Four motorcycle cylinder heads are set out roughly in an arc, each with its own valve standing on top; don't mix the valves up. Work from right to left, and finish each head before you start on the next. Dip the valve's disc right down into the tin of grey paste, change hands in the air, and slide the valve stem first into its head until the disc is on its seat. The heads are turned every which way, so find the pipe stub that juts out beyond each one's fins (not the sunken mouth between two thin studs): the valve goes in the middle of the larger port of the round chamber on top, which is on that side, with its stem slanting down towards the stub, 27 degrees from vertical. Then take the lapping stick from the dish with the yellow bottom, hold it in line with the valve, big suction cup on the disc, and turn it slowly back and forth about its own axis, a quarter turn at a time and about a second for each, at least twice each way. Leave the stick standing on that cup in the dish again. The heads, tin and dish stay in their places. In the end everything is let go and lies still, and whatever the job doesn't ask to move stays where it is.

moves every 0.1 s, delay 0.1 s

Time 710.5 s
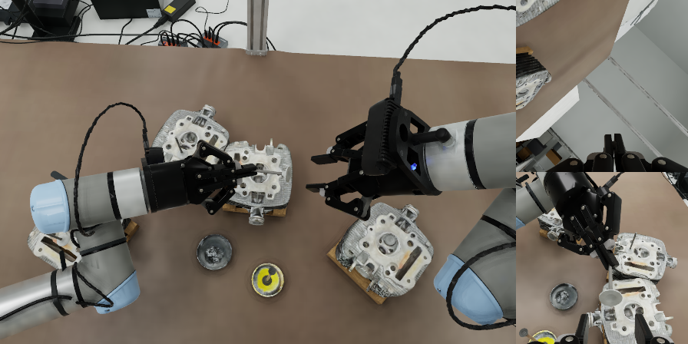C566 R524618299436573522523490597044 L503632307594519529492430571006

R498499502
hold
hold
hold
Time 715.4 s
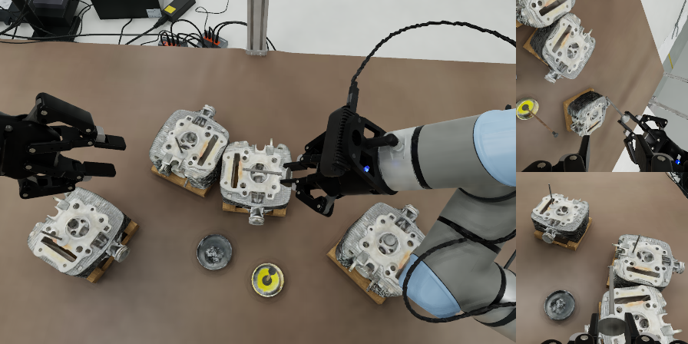C566 R515627301436573522523490597026 L454599295573566519553428544044

L476485492532538521500
L487491494542548518500
L494495497549555515500
L497497498552559514500
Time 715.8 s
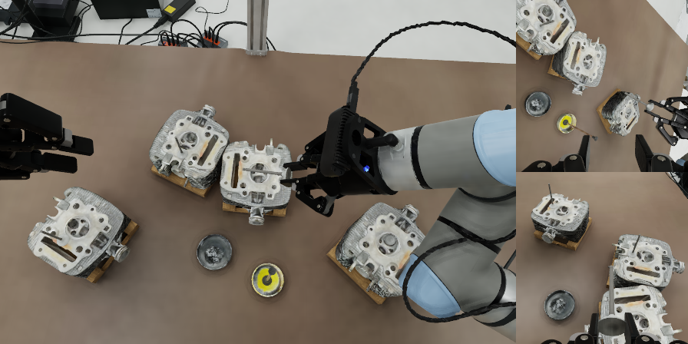C566 R515627302436573522523491597026 L448595294566573516574433504044

L499498499554560514500
L500499499554561513500
L500499499555561513500
L500499499555562513500
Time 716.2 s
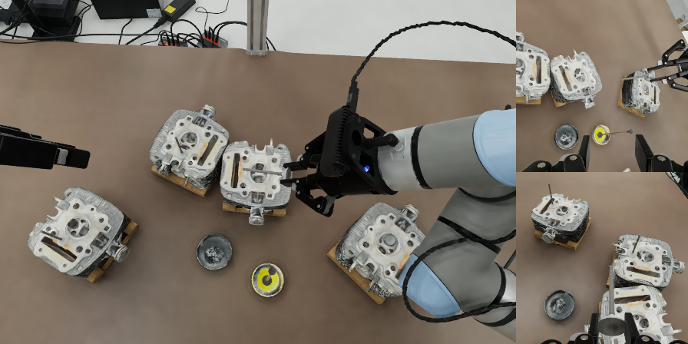C566 R515627302436573522523491597026 L447595293566574516569449448044

L500499499555562513500
L501499500548554512500
L501499500542547510500
L501499500529533507500
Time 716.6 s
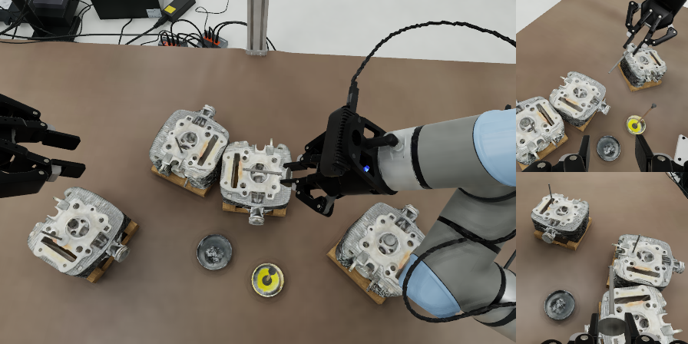C566 R515627302436573522523491597026 L447595294566574515530493405044

L501499499519521504500
L501500499510511502500
L501500499505505501500
L501500499502503501500
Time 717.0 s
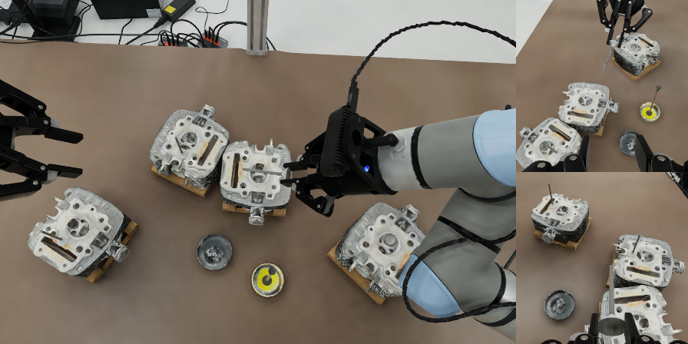C566 R515627302436573522523491597026 L447595294566574516513509401044

hold
hold
hold
hold
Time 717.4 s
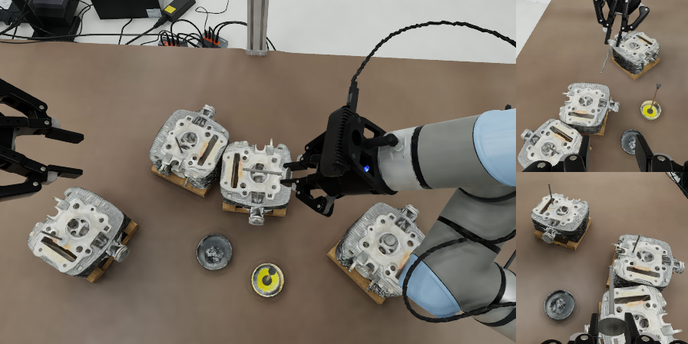C566 R515627302436573522523491597026 L447595294566574515512510401044

R500501501
R500503503501499499490
R499506507503497497490
R497510511505495495490
R496513515506493493490
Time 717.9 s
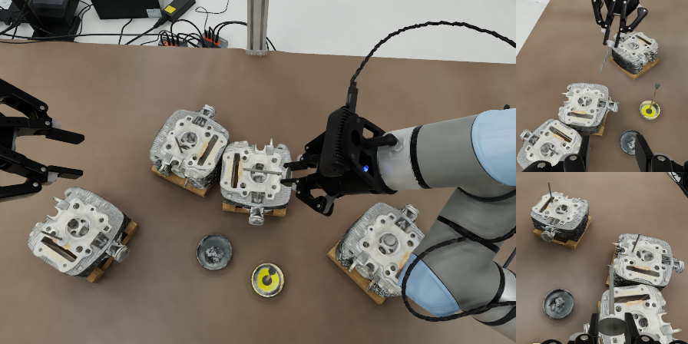C566 R515628302437574522521489597026 L448595293566574515512509401044

R494517519508490491490
R493521523509488489490
R493524527511486487490
R492527530512483485490
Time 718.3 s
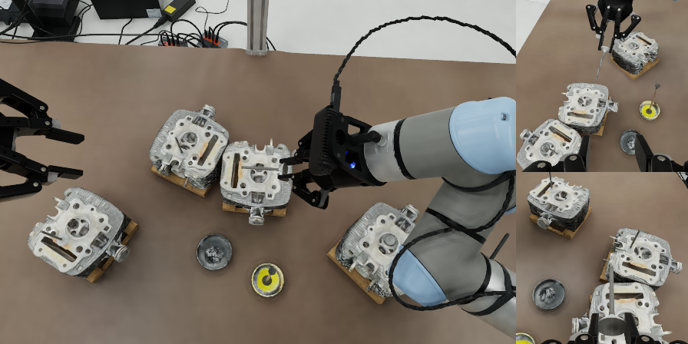C566 R514633307441577522512481597026 L448595293566574515512509401044

R492528533513481483490
R492530535513479482490
R491530536513477481490
R491531537513475480490
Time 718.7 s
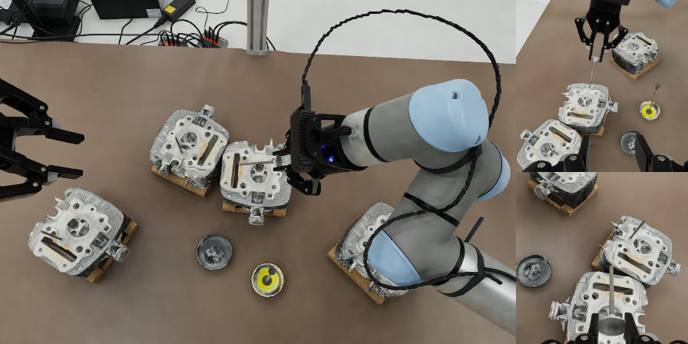C566 R512640315449583522493471595026 L448595293566574515512509401044

R491530538512473479490
R492529538511471479490
R492528537510470478490
R493526536509469478490
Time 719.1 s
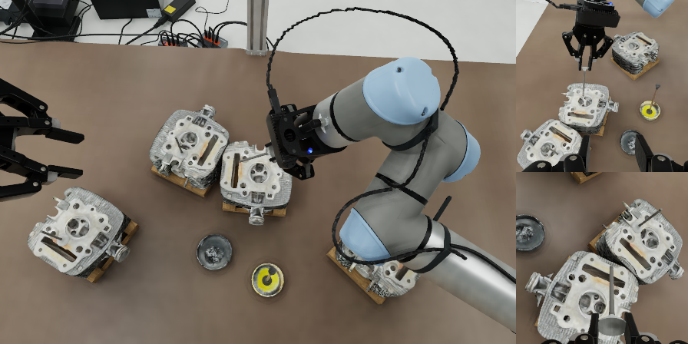C566 R510647324459589520466465588026 L448595293566574515512510401044

R493524535508468478490
R494522533507467479490
R495519532505466479490
R495516529504466480490
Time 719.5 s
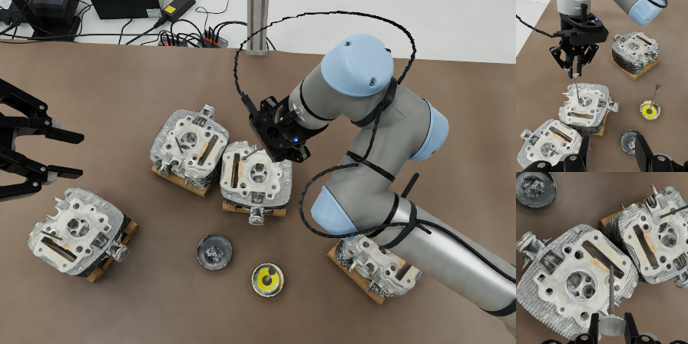C566 R509654332471594516439469573026 L448595293566574515512510401044

R496514527502466481490
R496511525501466482490
R496508523500467483490
R497506520499468484490
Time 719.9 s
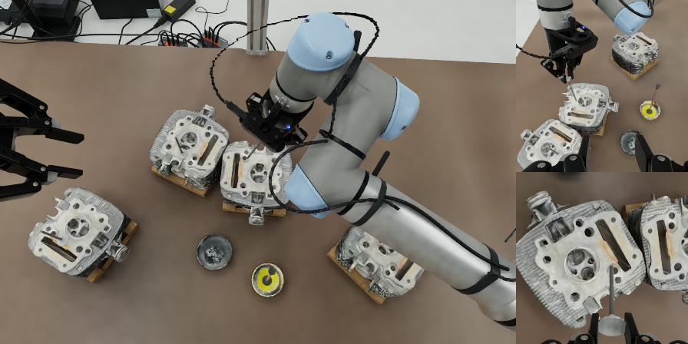C566 R508657338483598511417479551026 L448595293566574515512510401044

R497503518498470485490
R498501515497471486490
R498500513496473488490
R498498511496476489490
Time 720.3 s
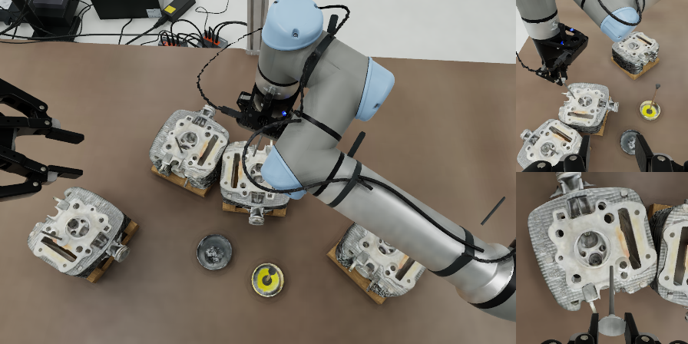C566 R508659342493600506405491529026 L448595293566574515512510401044

R498497509496478491490
R498497508496481492490
R499496506496484494490
R499496505497487495490
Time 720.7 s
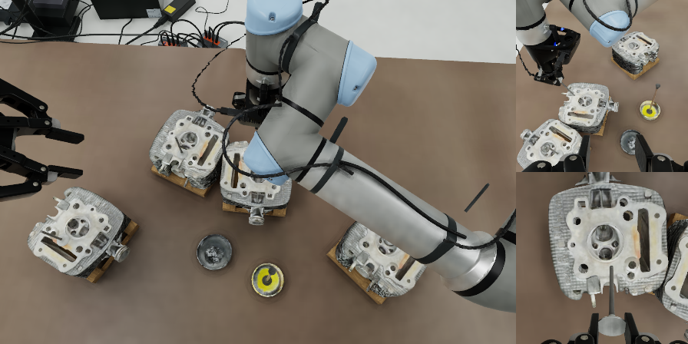C566 R508659344500600502401499512026 L448595293566574515512510401044

R499497504498491497490
R499497502499494498490
R499498502499497499490
R499498501
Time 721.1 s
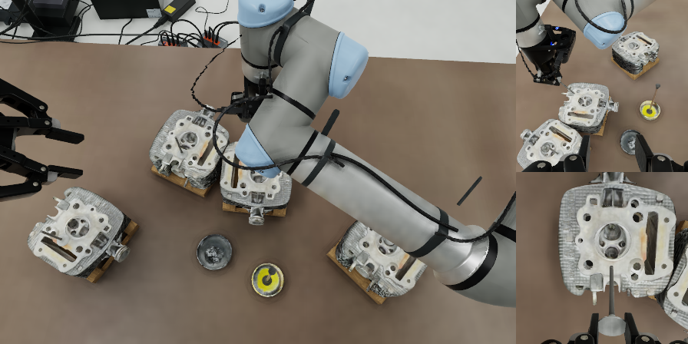C566 R508658345502600500400502505026 L448595293566574515512509401044

R499498501
R499498500
R499498500
hold
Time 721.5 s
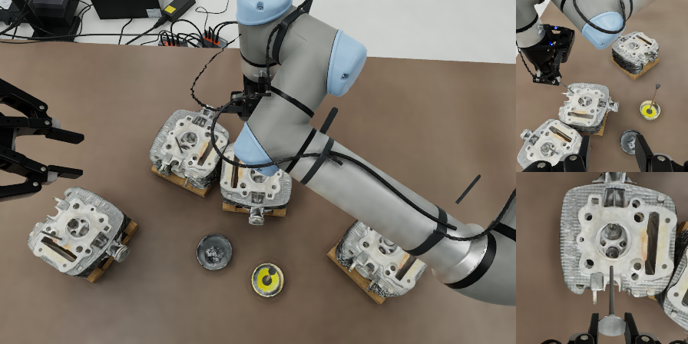C566 R508658345502600500400502504026 L448595293566574515512509401044

hold
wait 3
R498514488
R496539466
R495552454
